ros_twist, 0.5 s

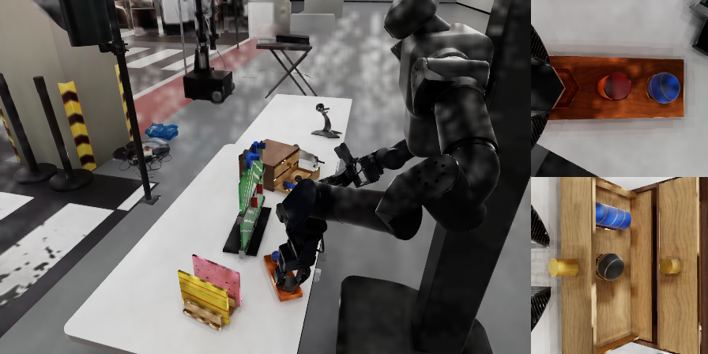R 283 -249 25, 76 -30 -58, -37 -93 0, 33. L 310 325 55, 13 -23 -97, -88 -48 0, 39. Camera 221 1039 797, 19 -85 -50, -98 -21 0

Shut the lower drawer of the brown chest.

right_twist: {linear: {x: 0.063, y: -0.023, z: 0.000}, angular: {x: 0.00, y: 0.00, z: 0.00}}
right_gripper: {position: 0.032}
left_twist: {linear: {x: 0.005, y: -0.013, z: -0.027}, angular: {x: 0.00, y: 0.00, z: 0.00}}
left_gripper: {position: 0.000}
